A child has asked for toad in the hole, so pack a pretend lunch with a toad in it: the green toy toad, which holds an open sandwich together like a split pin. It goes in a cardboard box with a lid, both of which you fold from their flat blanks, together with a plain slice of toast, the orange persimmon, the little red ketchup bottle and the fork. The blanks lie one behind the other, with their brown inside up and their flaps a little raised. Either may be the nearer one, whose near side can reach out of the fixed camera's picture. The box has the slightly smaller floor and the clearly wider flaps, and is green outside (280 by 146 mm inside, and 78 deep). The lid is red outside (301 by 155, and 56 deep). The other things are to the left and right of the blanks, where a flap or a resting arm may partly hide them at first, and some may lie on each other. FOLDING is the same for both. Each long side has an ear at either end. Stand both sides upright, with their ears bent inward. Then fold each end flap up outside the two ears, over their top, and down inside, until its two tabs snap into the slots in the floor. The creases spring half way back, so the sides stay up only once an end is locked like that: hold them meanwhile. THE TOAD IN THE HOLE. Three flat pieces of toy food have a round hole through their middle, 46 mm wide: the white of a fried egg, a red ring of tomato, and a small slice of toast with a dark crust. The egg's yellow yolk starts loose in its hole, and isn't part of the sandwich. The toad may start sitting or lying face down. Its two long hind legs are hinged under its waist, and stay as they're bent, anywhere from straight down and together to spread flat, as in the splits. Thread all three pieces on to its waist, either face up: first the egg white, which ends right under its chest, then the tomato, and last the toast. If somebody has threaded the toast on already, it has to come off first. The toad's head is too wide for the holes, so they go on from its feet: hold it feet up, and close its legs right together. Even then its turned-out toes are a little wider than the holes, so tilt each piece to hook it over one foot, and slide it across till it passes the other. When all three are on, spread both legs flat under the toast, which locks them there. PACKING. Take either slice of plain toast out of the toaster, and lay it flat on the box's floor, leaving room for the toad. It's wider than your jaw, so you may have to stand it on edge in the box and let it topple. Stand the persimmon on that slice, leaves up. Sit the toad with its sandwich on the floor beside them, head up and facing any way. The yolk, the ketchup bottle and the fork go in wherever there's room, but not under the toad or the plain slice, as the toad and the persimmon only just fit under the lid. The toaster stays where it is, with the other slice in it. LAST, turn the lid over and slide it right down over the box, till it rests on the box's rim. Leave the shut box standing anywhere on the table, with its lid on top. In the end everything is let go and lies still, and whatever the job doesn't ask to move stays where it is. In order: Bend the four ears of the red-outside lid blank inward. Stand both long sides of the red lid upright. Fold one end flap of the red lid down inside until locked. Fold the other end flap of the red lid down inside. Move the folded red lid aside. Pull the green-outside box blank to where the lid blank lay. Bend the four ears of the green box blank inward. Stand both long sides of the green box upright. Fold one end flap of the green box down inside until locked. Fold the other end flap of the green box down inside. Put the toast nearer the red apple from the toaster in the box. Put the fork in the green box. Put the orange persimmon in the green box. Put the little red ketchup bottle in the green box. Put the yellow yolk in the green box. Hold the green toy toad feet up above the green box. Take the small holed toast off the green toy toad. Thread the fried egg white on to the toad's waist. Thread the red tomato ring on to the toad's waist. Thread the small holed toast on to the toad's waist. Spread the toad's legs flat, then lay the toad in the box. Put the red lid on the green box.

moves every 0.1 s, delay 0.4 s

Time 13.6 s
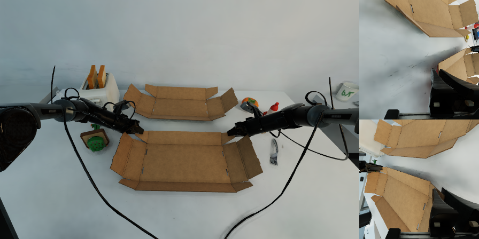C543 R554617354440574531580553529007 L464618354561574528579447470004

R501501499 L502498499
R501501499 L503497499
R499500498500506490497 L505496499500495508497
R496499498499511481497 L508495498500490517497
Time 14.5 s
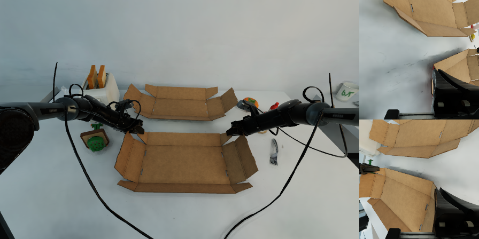C543 R551614353453581535588541524003 L465616353547582532588459476003

R494509500500519473498 L513502497502483526498
R496511499501516480498 L511504497502486518498
R500512498502513487498 L509505497503489511498
R501513497503508495498 L508505497504493503498
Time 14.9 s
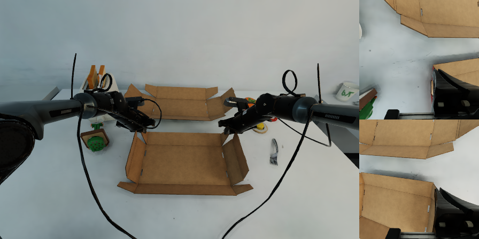C543 R548612353486590541599511509003 L468614353514591538599489490003

R501515496503506498498 L508507496505495499498
R502516496501504500540 L507508496503496497540
R502517496500503500540 L508509496502497497540
R500512497499501500532 L507507497500499498531
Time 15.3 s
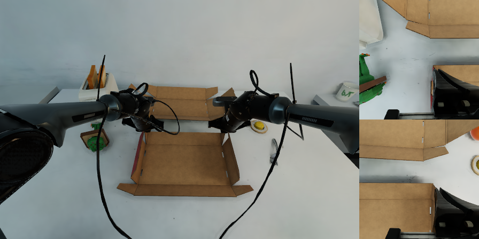C543 R546611353508589545600492498003 L469613352492590542600509500003

R498503501501500500512 L504503499500501500511
R498501502 L503503500
R498501502 L503503500
R498501502 L503503500
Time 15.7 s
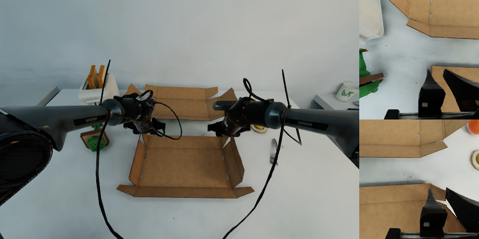C543 R547615351510589544599491494043 L471615351493589544600506505043

R498501502 L503503500
R502481494 L499484492
R506462485 L495464483
R513464461499504509500 L487466460497496491500
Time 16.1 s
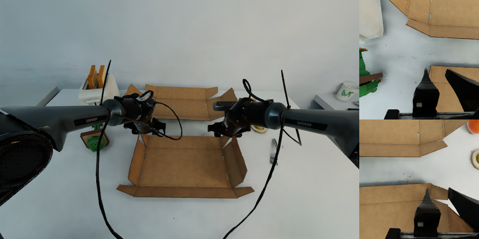C543 R547615351510589544599492493045 L471615351493589544600506505044

R517476439495509518500 L481475440494490482500
R519491425492512524500 L478490427491486475500
R519496425491514527500 L477495426490484473500
R518494427493514528500 L479494427491485472500
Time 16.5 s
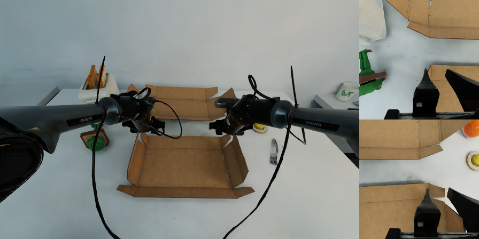C543 R548607347509588546600494493045 L469607347494589545600505503044

R517493428493514528500 L480493428492485472500
R516493428493514528500 L480492428492485471500
R516494426493514528500 L480493427492485472500
R508496449495508519500 L490495450494491480500
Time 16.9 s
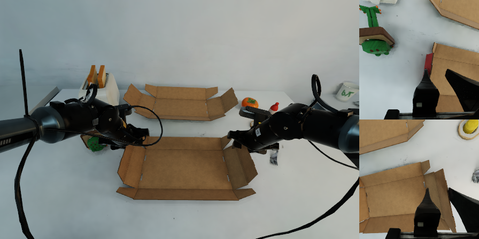C543 R556605322490593536595519476045 L461605322512593534596480521044

R500498473497503510500 L500497474497497489500
R497498492499499504500 L504497492499500495500
R499499497 L502497498
R498499498 L502498498
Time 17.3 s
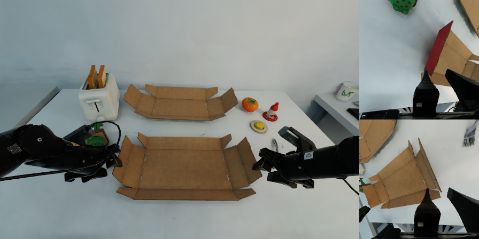C543 R563603300470589533580543458045 L453602300533589532581456540044

R498499497 L502498498
R498499497 L502498498
R498500497 L502498498
R498499498 L502498498
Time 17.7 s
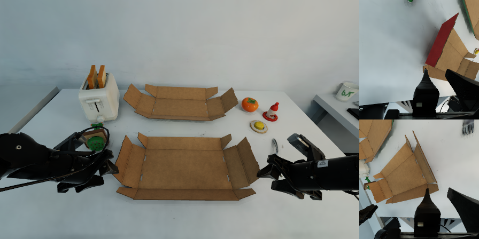C543 R563602298468589533579545458045 L454602299535588531579454540044

R498499498 L502498498
R498499497 L501498498
R498499498
R498499498
R498499498
R498499497
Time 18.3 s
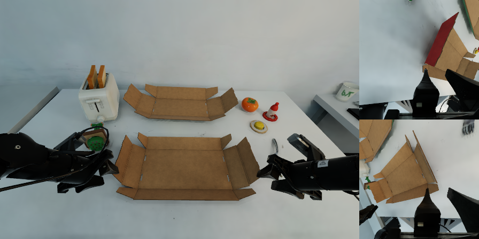C543 R563602298468589533579544458045 L454602299536588531579453540044

R499517488501496502500 L499518486501502499500
R499534478502492503500 L497536472502503497500
R495538485502493503500 L502540480502503498500
R490532499503496501500 L508534496503502499500
R488524511504499500500 L511525510503500500500
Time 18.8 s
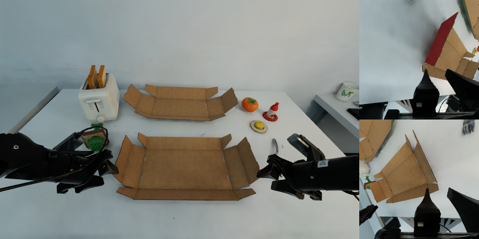C543 R563603297467589532579545459045 L454602297537588531579453540044

R488524513 L511524513
R490519510 L509521510
R493515508 L506516507
R494505507501501500496 L506508506500499501495
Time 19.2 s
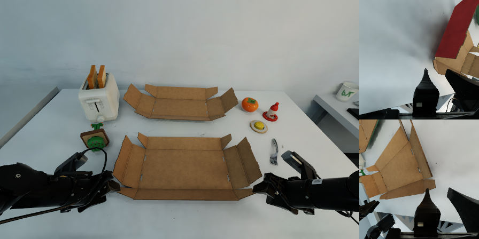C543 R560615294463587532580547464045 L456614292540586532578449536044

R493499506 L507500506500500501495
R491495506500500500485 L508497506500499501485
R489492508500501500485 L509495508500499501485
R490493509500500499485 L508495508500500502485
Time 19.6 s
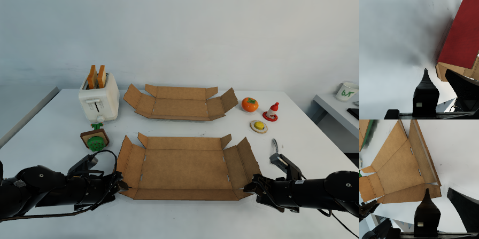C543 R557620296463587532580548464044 L459619295541586532578449536043

R492494507501501499485 L507496507500500502485
R495497506501500499486 L505498505500500502486
R498498504501500500489 L502500504500500502489
R499498504501500500491 L500501504501500502492
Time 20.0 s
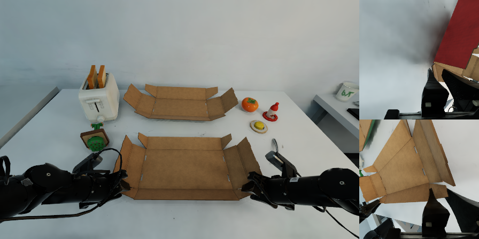C543 R554618297462587531580548463025 L462617296541586532578449537023

R499498504501500500494 L499501505501500501495
R499499503 L498502504
R500500502 L498502504
R500500502 L499502503
